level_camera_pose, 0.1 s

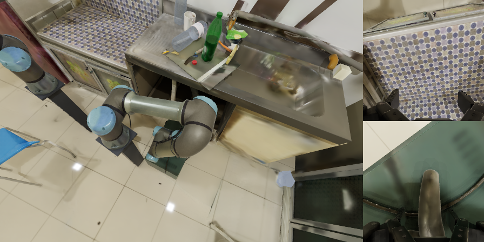R 53 1135 323, 0 100 1, -89 0 -45, 66. L -650 399 971, 25 89 38, -83 0 56, 88. Camera 1447, 8 89 45, 100 -9 0
R513784331500600501411500455066 L338600493525589538417500556088

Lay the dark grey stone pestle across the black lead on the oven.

R514784330501600500411501455068
